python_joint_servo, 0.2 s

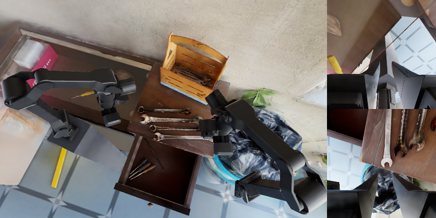R joints -51 84 59 -66 0 -62, 163 -223 92, -2 -1 -100, 95 30 -2, 26. L joints 48 90 54 -69 -1 1, 128 249 53, -15 21 -97, -76 -65 -2, 22. Camera -97 -82 881, 35 11 -93, 31 -95 0
right.servo_j([-0.898, 1.458, 1.027, -1.160, -0.005, -1.078])
right.gripper.move(0.026)
left.servo_j([0.846, 1.571, 0.936, -1.199, -0.021, 0.011])
left.gripper.move(0.022)

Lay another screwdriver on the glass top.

left.servo_j([0.545, 1.669, 1.047, -1.185, 0.039, -0.314])
